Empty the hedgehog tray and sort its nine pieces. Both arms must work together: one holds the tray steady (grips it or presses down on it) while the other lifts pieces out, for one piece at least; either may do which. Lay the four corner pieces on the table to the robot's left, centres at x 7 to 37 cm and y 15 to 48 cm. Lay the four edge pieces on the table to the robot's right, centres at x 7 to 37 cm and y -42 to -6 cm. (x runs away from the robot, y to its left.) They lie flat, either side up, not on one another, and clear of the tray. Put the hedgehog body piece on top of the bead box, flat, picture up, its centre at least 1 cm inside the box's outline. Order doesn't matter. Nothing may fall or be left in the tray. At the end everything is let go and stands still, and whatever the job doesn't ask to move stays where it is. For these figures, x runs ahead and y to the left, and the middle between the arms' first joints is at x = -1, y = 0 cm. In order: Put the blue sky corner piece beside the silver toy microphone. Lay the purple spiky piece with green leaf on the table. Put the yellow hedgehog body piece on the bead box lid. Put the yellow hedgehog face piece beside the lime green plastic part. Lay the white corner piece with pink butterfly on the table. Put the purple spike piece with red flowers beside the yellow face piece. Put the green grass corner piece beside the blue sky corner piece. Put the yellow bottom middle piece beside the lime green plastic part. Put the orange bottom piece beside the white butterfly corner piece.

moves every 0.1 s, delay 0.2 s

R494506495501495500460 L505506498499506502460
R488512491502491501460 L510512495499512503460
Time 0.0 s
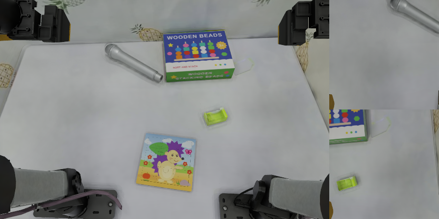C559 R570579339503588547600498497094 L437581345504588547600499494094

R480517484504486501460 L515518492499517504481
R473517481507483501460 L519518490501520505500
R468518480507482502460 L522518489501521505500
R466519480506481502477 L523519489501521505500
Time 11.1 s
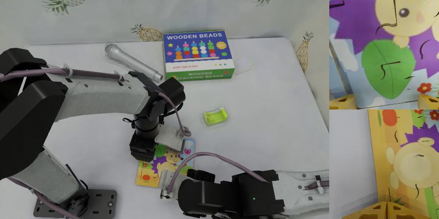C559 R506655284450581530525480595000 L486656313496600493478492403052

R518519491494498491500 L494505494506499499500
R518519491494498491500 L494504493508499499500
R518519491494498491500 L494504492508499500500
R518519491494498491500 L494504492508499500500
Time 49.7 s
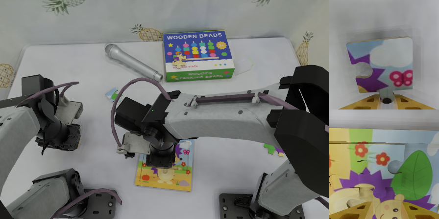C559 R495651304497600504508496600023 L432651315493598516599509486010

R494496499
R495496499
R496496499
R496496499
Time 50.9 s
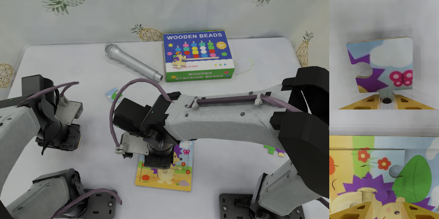C559 R494650304495600505509495599023 L432651315493598516599509486010

R502506499498500498500 L501507495494500498500
R505514498496501495500 L502514490489500497500
R507519497495501493500 L503517488487500497500
R508522496495501491500 L503515489488501497500
R507519497496501493500 L502510492492500498500
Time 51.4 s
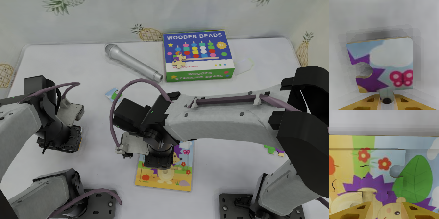C559 R494651304495600505509495599023 L432653314494599511599507485010

R506515498496501494500 L501507493494500498500
R504511499497501496500 L501504496496500499500
R503509499498501496500 L501503498
R503507500498501497500 L501502499
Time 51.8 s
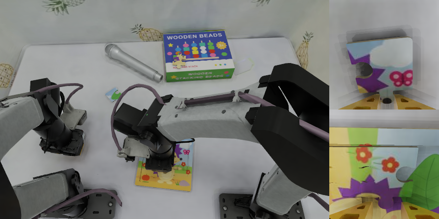C559 R496656303502600501509498600023 L433657311497600500599503485010

R502506500498501497500 L500501499
R502506500
R502506500
R503505499
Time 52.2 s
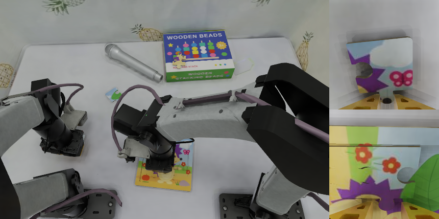C559 R496656303502600501509499600023 L433657311497600499599503485010

R503505499
R503505499499500499483 L500499501500500500514
R503505499499500499483 L500499501500500500514
R504505500500500498494 L500499501500500500508
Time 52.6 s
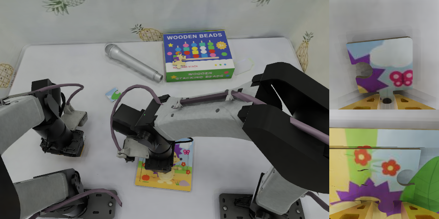C559 R495656302503600500509500600018 L433658310497600498599502485013

R504505500
R504504500
R504504500
R503498501501500500500 L499494504504500501500
R501491502502500502500 L498489507508500502500
R498484503503500505500 L497482512513500503500
R496478504505500507500 L496478514516500504500
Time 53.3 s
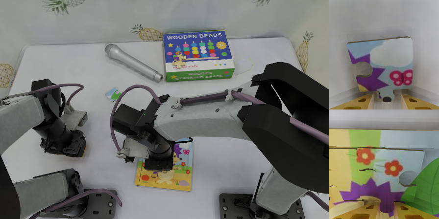C559 R495656302503600500509500600010 L433657311497600500599503485023

R495473505506500509500 L497478513516500504500
R495472505506500510500 L497478512516501504500
R507476506505500506500 L507484505509500501500
R518480507504500502500 L517489498502500499500
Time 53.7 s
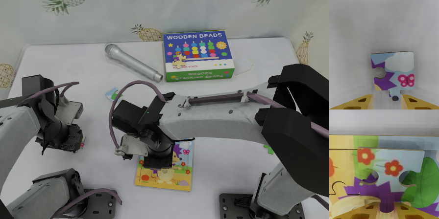C559 R494652303496600503509498600010 L432651316493598518599510486023

R532483509 L528493494
R541485510 L532490496500497498500
R544485511502498498500 L533489497501495498500
R543486511502496498500 L533490497500493498500
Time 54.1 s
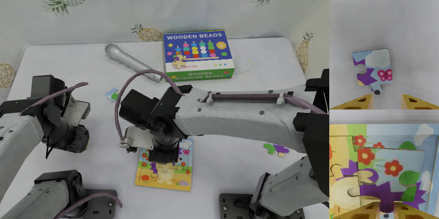C559 R498646306493600505512496599010 L439648314495598519598509481023

R542488510503495498500 L533492496500491498500
R544489509503495498500 L533493496500491498500
R544490509503495498500 L533494496499490498500
R544491509502495497500 L533495495499490498500
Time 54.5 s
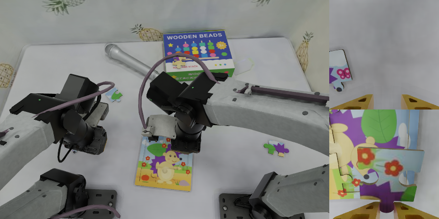C559 R510642310495600506514495599010 L450646312498598518597506478023

R544493508502494497500 L534495495499491498500
R544494508502493497500 L535496495499491498500
R544495507502493497500 L536495497500492497500
R544496506502493497500 L537496498501492497500
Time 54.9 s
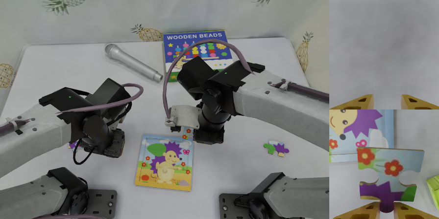C559 R525639315497600507516493599010 L464646308499599513598503479023

R544498505501493497500 L538496498500493496500
R543499505501492497500 L539497497500493496500
R542500504501492496500 L540497496499494496500
R541501503500492497500 L541498494499495496500
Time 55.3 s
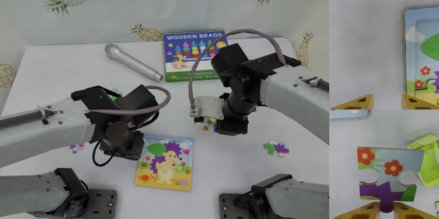C559 R539637320499600509517491598010 L476646306501599511598501482023

R541503503500492497500 L541498494498495495500
R540506504500492497500 L541499493498495495500
R538510505500492497500 L542499493497496495500
R536513506500492497500 L541500492497497495500
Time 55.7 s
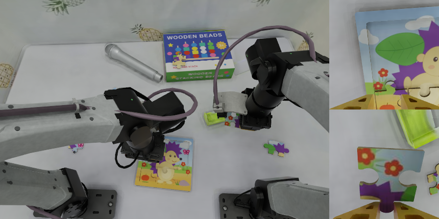C559 R553637323501600510516490598010 L489646304503600509599499483023

R524510501499492498500 L529499495498497496500
R518514498499493498500 L525499495498497497500
R515516499500494498500 L524499496498497497500
R515518497499496499500 L526500496498498497500
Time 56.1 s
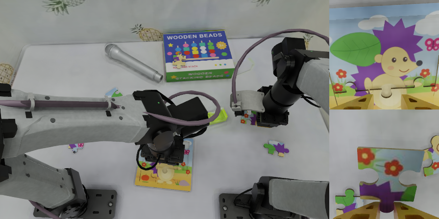C559 R564640327503599511514489598010 L500647302505600507599496485023

R512515495498496499500 L521500496499499497500
R508513494498496499500 L518500497499499497500
R504513494498497499500 L515500497499499497500
R503513493498497499500 L515500498
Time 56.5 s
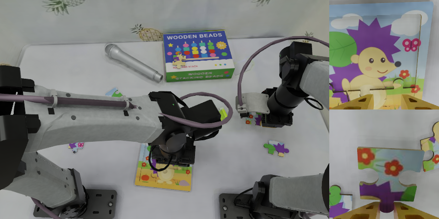C559 R569645329504599512512488599010 L506648301507600505599494486023

R503513493 L514499498
R503512493 L514499498499500498500
R503512493 L514500498
R503511492 L513500498499500497500
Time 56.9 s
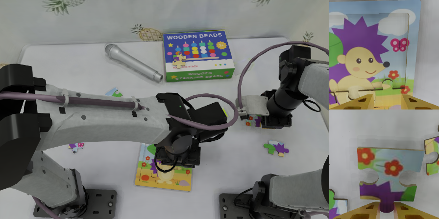C559 R570648329505599512510488599010 L509648300508600505599493487023

R502508492 L510499498
R502505492 L507498499
R501503493 L506498499
R501503493 L506498500
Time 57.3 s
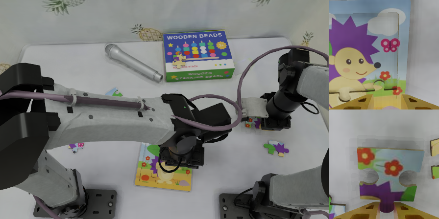C559 R570650329505599511510488599010 L511649300509600504599492487023

R501503494 L506498500
R501503494 L505499500
R501502495 L503500499
R501501497
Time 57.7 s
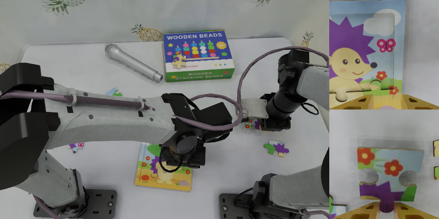C559 R570651328504599510509489599010 L512648300510599504599491487023

R502499499
R502498500
R501498501
hold
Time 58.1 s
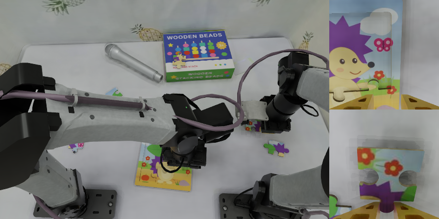C559 R570652327504599509509490599010 L512648300510599504599490487023

hold
hold
hold
hold
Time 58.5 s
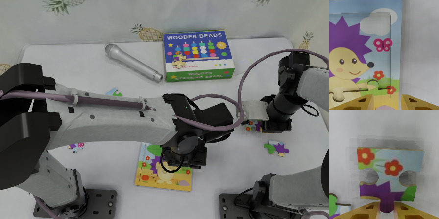C559 R571651327505599510509490599010 L513648300510599504599490487023

hold
R499507497497501501500 L493511498498501506500
R498513493493501502500 L487522496496502512500
R498517491491500502500 L485525495496502513500
R498518490491501502500 L486521496496501510500
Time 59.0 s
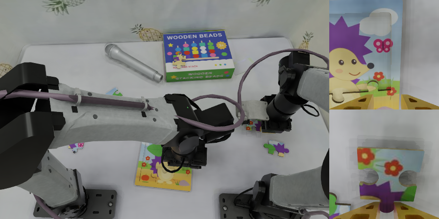C559 R571652327505599509509490599010 L512650300508600503599493487023

R498514492493501502500 L490512497498501507500
R498512493494500501500 L491509497498501506500
R498509494495501501500 L492506498499501504500
R499507495496501501500 L493503498499501503500
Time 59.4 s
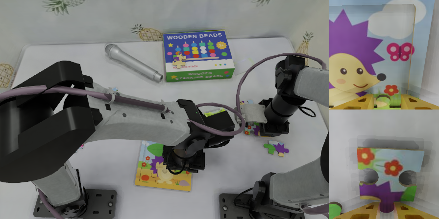C559 R570655325503600503509497600010 L510657299498600500599501487023

R499506496497501501500 L493503498499502503500
R499506496497501501500 L493503498499502503500
R499505496497501501500 L493503498499501503500
R499506496497500501500 L493503498499501503500
R499504497 L494503499499501503500
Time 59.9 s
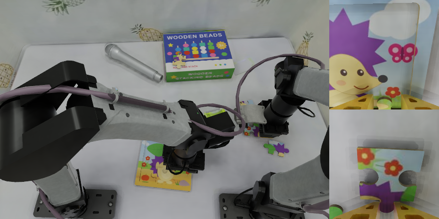C559 R570656325503600501509498600010 L510657299498600499599502487023

R500502498 L494503499
R500502498499500500514 L494503499499501502484
R500502499499500500514 L494503499499500502484
R499502497498500500509 L494503499500500502493
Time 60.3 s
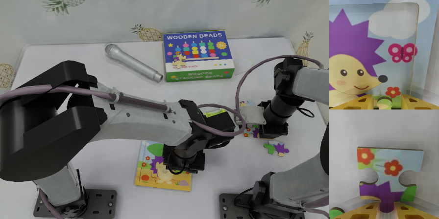C559 R570657325502600500509499600012 L510657299497600499599503486018

R499502496 L495503499
R499502496 L495502499
R499502496 L495503499
R499497498500501500500 L497496499500500499504
R500492499502501500500 L499489500501500497500
R501485503506500499500 L501483501502500494500
R502478507510500498500 L506476502503500491500
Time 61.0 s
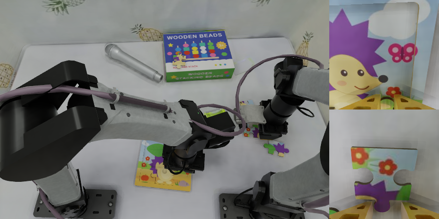C559 R570657325503600501509498600023 L509657298497600499599503486010

R502475509512500497500 L512470504504500488500
R502476508511500497500 L515467505505500486500
R493482500507500499500 L507472510504500489500
R484486493503500500500 L498477515504500493500
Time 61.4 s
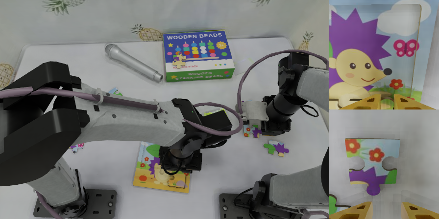C559 R571651327505599511509489599023 L508653298500600500599500486010

R473490487500500502500 L488481523503500495500
R467491485 L483482528503500496500
R465492484500502503500 L481482531504501495500
R464493483501503503500 L481483531504502495500
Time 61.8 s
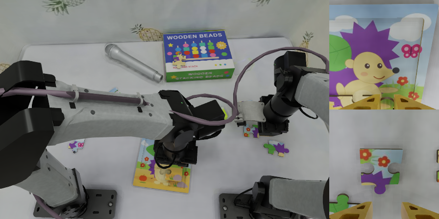C559 R565648325505599513507487599023 L505650302502600501599498487010

R464494483501504503500 L480485531504503496500
R464495482500505503500 L480486531504503496500
R465496483500505503500 L479487531504503496500
R465496482500506503500 L479487531505503496500
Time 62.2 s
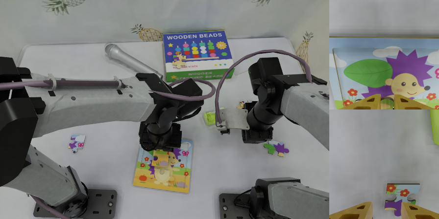C559 R553646319502599512505488599023 L496648311501600501599499489010

R465497481500506503500 L479488531505504496500
R465497482500506503500 L479488531505504497500
R466498482499506503500 L478489532505504497500
R466498481499507503500 L478490533506504497500
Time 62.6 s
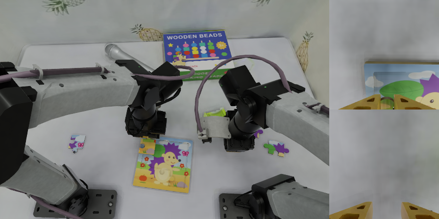C559 R541646313499599510504490599023 L487648319500600501599500489010

R466499480499507503500 L478491534506504498500
R465499480498507503500 L478492534506504498500
R465500481498507503500 L477493535506503499500
R463499484499507504500 L478493537506503499500
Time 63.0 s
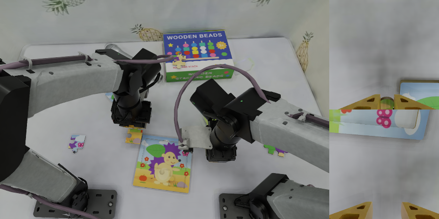C559 R529646305497600508504492600023 L477648327500600500599500489010

R460497487500506505500 L479493541507503499500
R459496488500506506500 L481492544509504499500
R467493494501505506500 L488490537509503498500
R470493495501505506500 L490490534509503499500
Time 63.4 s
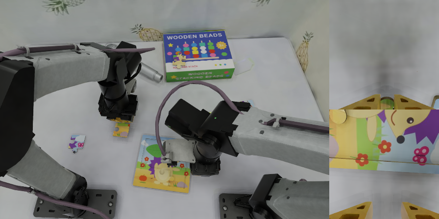C559 R521649299498600505505495600023 L469650332499600498599501489010

R470493495501504506500 L490491534509502499500
R469494495501503506500 L489492535509502499500
R473493497501503505500 L491491531509501499500
R475493497501502505500 L493491529509501499500
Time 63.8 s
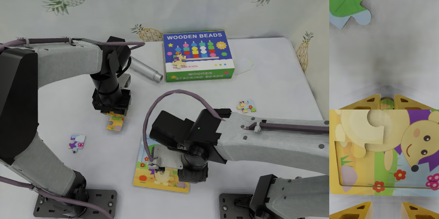C559 R513650295497600505508496600023 L463652338499600499599501487010

R476493498501501506500 L495490528509501499500
R478493498501501506500 L495491528509500500500
R479493499500501505500 L496490528509500500500
R479493499500501505500 L496490527509500500500
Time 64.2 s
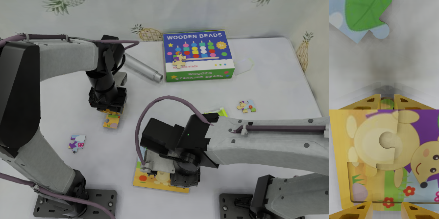C559 R509651293496600504509496600023 L460653341498600499599501486010

R478493499501500506500 L495490527509500499500
R479493498501500506500 L495490527509500499500
R482492499501500505500 L497489525508499499500
R484492501501500505500 L500488523508500499500
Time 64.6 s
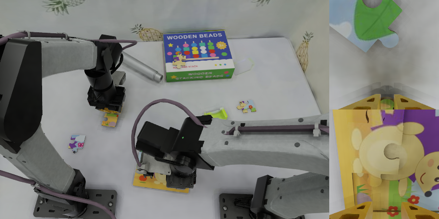C559 R506652292495600504510496599023 L458654343498600499599502485010

R485491502501500505500 L501487523509499499500
R485491502501500505500 L501487522508499499500
R486491502501499505500 L501487521508499499500
R486491502501499505500 L501487522508499499500
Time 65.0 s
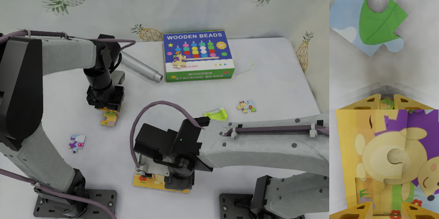C559 R506652292495600504510496599023 L458655343498600499599502485010

R489492501500499504500 L500490517507499500500
R493495500 L499493510505499500500
R496497499 L499495505
R498499498 L499496503
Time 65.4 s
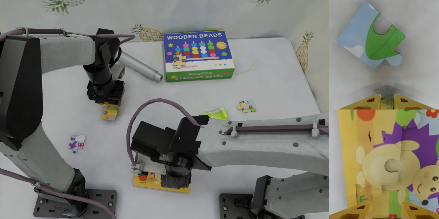C559 R503650292492600506510495599023 L458653348499600504599502486010

R499499498 L500496502
L501496502
L501496502
L501497501
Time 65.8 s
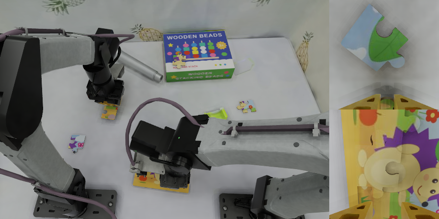C559 R502650292491599505510496599023 L458652348498600505599502486010

hold
hold
hold
hold
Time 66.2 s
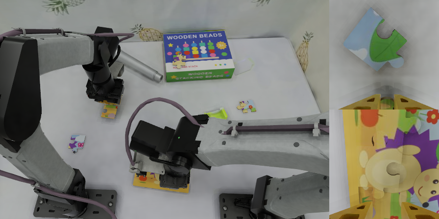C559 R502650292491599504510496599023 L458652349499600507599502486010

R501508496499504496500 L500507497497500501500
R502516491497508493500 L499514495494500501500
R505521492496508491500 L499518493493500501500
R509521495497506491500 L499521492492500502500
R507515498498504493500 L499519492492500501500
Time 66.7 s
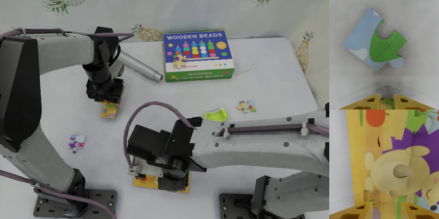C559 R502652290495600503512498599023 L458652349498600506599503486010

R507513498499502494500 L499516492493500501500
R505509499499501496500 L499513493494500501500
R504506500 L499510494495500501500
R504506500 L499510494496500501500
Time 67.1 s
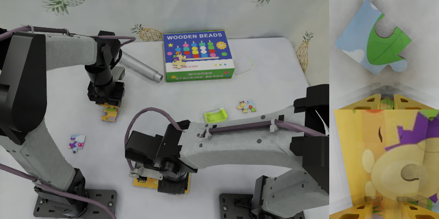C559 R504656289502600500515500599023 L457655348497600502599503486010

R503506500 L500509495496500501500
R503506500 L499510494496500501500
R504506500 L499510495496500501500
R504506500 L500508495496500501500
R504506500 L500505497
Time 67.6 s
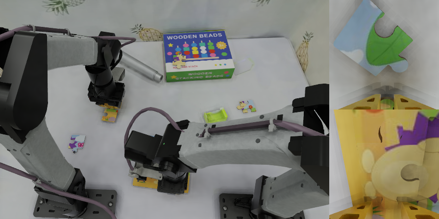C559 R503656289502600500515500599023 L457656347497600501599503486010

R504506500500501498483 L500502498499500500514
R504506500500501498483 L500500499499500500514
R505506500500501497493 L500500499500500500509
R506506499
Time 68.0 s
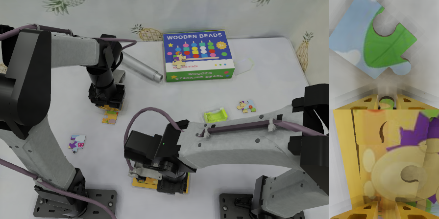C559 R503656289501600500515500599012 L457658347497600498599503486018

R506506499
R506506500
R503499500501501500500 L501495500501500499500
R501493501502501503500 L501490501503500499500
R498486502503501506500 L501483504506500499500
R495479503504501510500 L502476506508500498500
R495477503505500511500 L502473507510500498500
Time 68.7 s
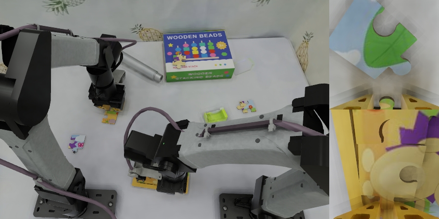C559 R503656289500600500516500599010 L457657347497600499599503486023

R496479503504500510500 L502474507510500498500
R509485505503501505500 L506478497507501497500
R520489509503501500500 L511482487504501497500
R532492513503500497500 L517486475501501497500
